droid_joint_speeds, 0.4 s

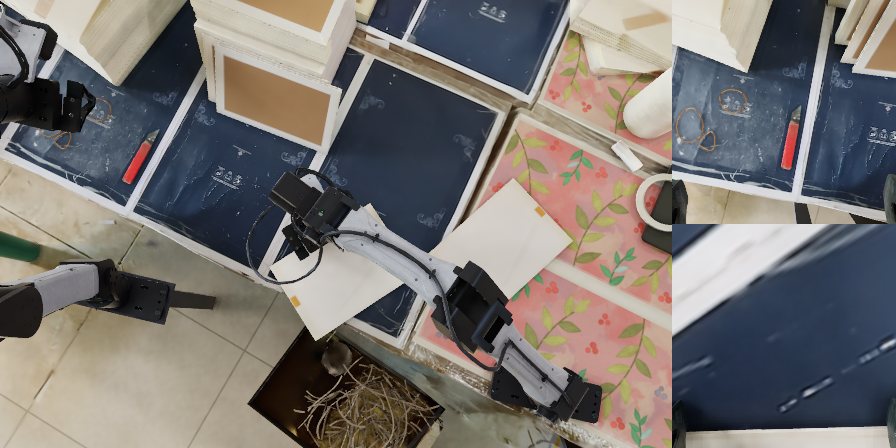R joints 67 146 128 -66 2 22, 210 56 14, 8 8 -99, 71 -71 0, 98. L joints 14 76 98 -85 6 12, 269 462 312, 46 0 -89, -1 -100 0, 98. Camera 50 -6 1062, 16 4 -99, 22 -97 0

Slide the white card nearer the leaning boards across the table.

[-0.04, -0.26, -0.48, 0.05, -0.08, 0.58, 0.00, 0.00, 0.00, 0.00, 0.00, 0.00, 0.00, 0.00]
